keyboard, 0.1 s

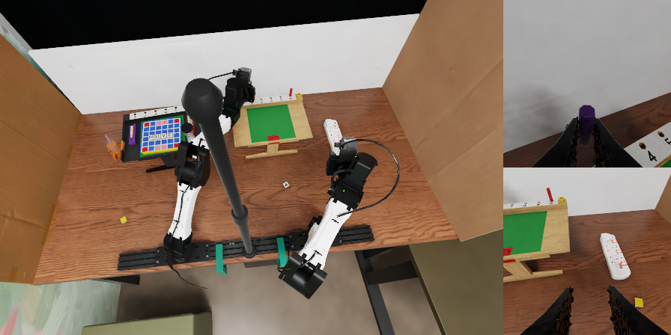R 281 760 470, 1 41 91, 100 -1 -1, 30. L -30 755 820, 31 21 93, 95 -1 -31, 10. Camera 1011, -2 88 48, 100 2 0

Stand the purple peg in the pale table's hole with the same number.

L> d12 f6 s3 e1 x10
